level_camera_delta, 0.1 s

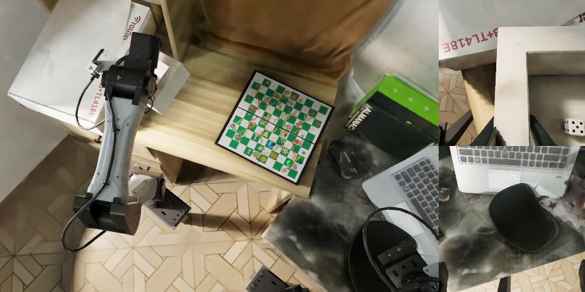R 393 814 -46, 40 87 27, 55 0 -83, 98. L -220 863 373, -36 86 36, 54 -12 83, 22. Camera 1170, 0 97 25, 100 0 0

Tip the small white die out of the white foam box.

R500500500500500500500 L566524471490503475478
